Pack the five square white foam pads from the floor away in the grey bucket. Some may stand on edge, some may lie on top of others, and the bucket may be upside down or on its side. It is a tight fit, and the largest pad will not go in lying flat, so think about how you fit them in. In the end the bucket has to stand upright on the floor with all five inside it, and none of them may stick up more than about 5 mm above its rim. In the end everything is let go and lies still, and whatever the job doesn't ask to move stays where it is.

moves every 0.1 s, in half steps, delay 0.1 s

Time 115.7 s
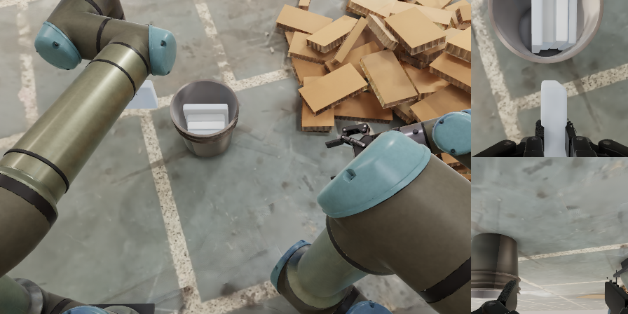C563 R553701345416554500500500400087 L436683391500600500500500400021

hold
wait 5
L548498524498500500490
L662500567496500500490
L769508592492502500490
L702512561
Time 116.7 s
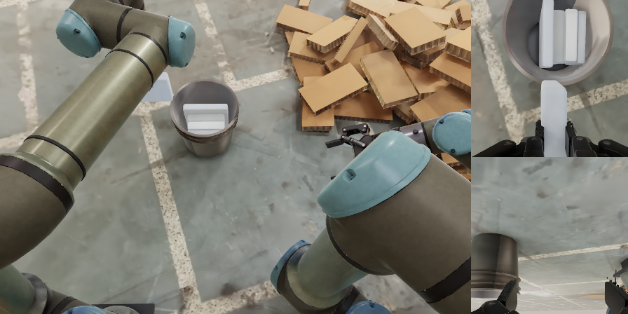C563 R553701345416554500500500400087 L461682401500600498500498400021

L638514529
L552508508
L542504506
L500502500
hold
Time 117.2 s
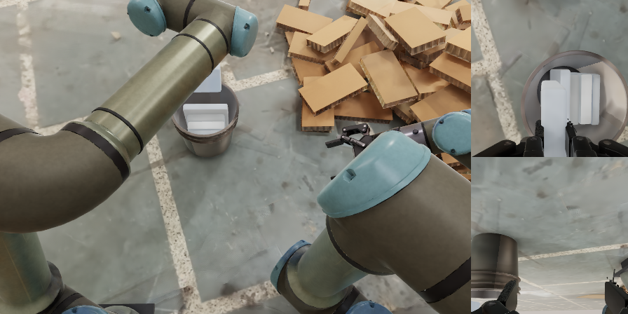C563 R553701345416554500500500400087 L478684404500600496500496400022

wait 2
L502542506
L504628512498500500490
L502702508496500500490
L498686500
L498598496
L498528498
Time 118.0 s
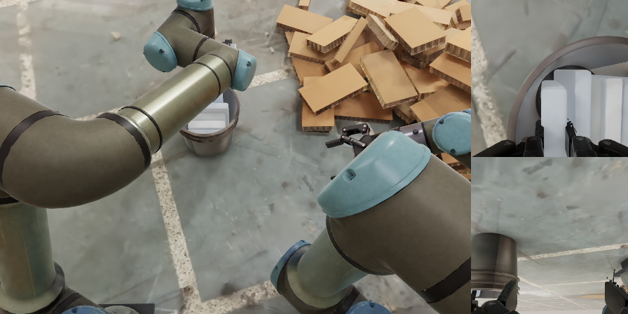C563 R553701345416554500500500400087 L478715405500600495500495400022

hold
hold
hold
L500502498498500500514
L500500498500500500512
L498458498500500500512
